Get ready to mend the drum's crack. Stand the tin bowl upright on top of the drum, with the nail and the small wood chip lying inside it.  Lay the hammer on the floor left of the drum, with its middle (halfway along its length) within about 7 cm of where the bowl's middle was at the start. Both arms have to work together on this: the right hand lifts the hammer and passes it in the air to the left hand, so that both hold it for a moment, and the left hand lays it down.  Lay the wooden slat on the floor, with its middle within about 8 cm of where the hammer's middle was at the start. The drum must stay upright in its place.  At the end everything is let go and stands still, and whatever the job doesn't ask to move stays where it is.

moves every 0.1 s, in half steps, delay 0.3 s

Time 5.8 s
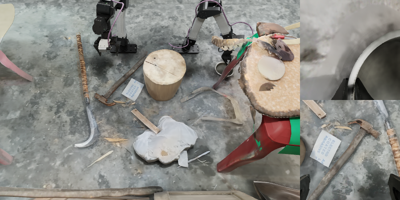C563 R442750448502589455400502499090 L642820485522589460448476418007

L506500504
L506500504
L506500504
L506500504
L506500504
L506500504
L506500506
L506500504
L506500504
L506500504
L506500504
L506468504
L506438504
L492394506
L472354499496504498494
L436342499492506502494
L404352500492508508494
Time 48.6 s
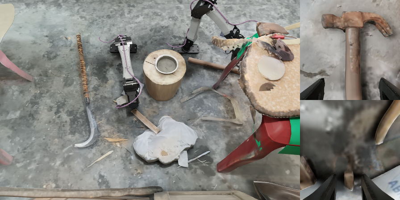C563 R474823406503600502462499593028 L652797472546588487469503405062

R502506502
R502504502
R500504504
R500504504
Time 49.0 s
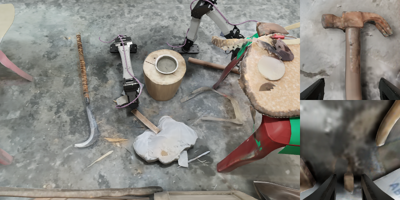C563 R474824406503600502462499593028 L652797472546588487469503405062

R500504502
R500504504
R500504504
R500504502
R498504502
R498504502
R500504504502500500472
R500504502502500500472
R498504508504500500489
R500504508504500500492
R500504508504500500492
R500504508504500500492
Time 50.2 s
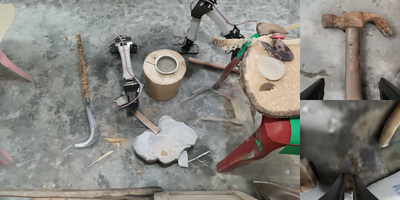C563 R474824406503600501463501593009 L652797472546588487469503405062

R498504506
R500504506
R500504506
R500504506
R500504506
R500504506
R500504506
R500504506
R500504506
R500504506
R500504506
R500504506
R500504506
R500472506
R500440506
R502394506498496500492
R506348492488490498492
R514310486474480498492
R520282486464470495492
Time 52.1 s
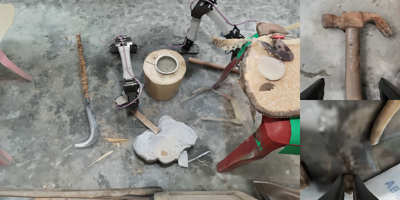C563 R474822409502600507463494593009 L652797472546588487469503405062

R528264495454458495492
R534262499450450495492
R540272507446442497492
R544280513444436497492
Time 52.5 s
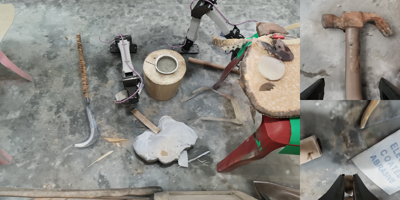C563 R475805408502600504457497590009 L652797472546588487469503405062

R554290523440432497492
R564290527436428497492
R579302537432424497492
R595310544430422495492
